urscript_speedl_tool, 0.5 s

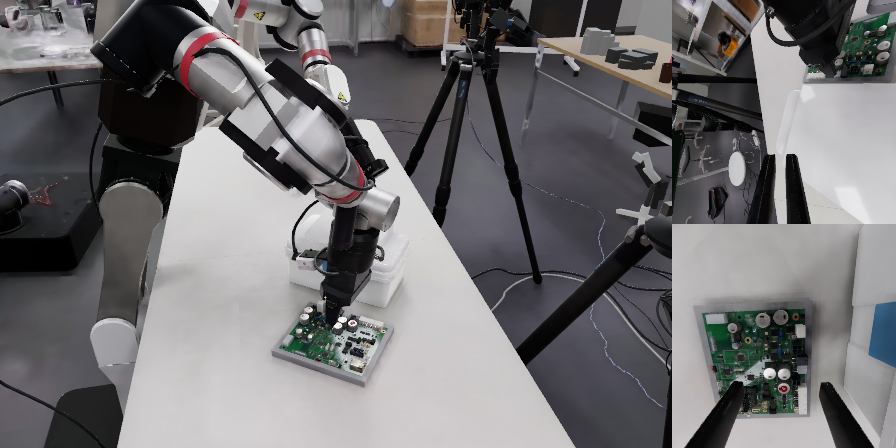R 15 678 825, -12 99 6, 46 0 89, 78. L 84 554 1022, 45 67 -59, -79 61 8, 8. Camera 749, 0 51 86, 100 0 0

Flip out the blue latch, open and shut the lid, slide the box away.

speedl(in_tool([0.025, -0.002, -0.015, -0.23, 0.15, 0.54]), a=5) # right
rq_move(26) # right
speedl(in_tool([0.000, 0.000, 0.000, 0.00, 0.00, 0.00]), a=5) # left
rq_move(232) # left
